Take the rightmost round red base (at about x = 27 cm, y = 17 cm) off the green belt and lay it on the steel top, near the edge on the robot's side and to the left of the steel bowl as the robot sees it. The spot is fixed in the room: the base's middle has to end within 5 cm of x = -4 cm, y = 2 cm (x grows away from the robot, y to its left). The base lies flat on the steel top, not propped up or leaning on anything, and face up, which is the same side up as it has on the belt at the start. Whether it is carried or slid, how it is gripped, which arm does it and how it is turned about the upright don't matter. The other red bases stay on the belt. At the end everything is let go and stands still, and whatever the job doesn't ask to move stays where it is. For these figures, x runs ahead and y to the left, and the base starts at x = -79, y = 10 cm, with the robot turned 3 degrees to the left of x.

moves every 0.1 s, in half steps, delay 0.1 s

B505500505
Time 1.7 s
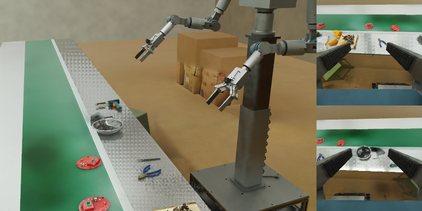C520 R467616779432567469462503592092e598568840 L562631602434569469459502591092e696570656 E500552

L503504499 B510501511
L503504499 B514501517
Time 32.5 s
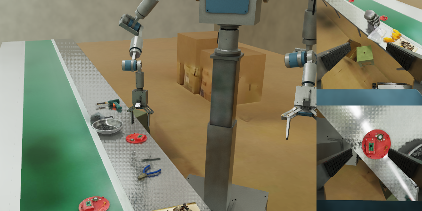C520 R477698704500600499404501528092e470564770 L628631514474569432408503538092e689585642 E500552

hold
hold
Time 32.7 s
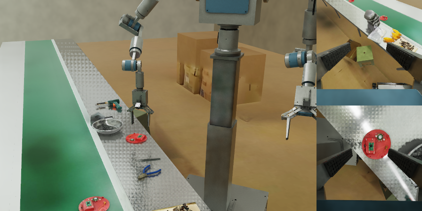C520 R477697704500600499404501528092e470564770 L628631514474569432408503538092e689585642 E500552

hold
hold
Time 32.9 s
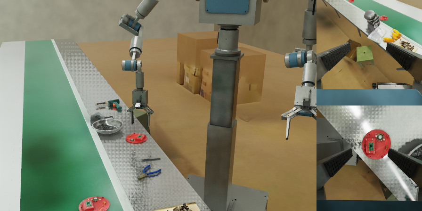C520 R477698704500600499404501528092e470564770 L628631514474569432408503538092e689585642 E500552

hold
hold
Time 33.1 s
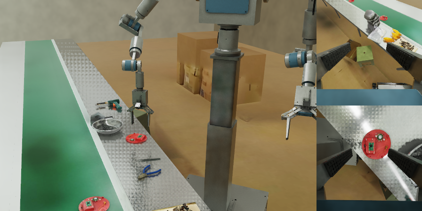C520 R477697704500600499404501528092e470564770 L628631514474569432408503538092e689585642 E500552

done
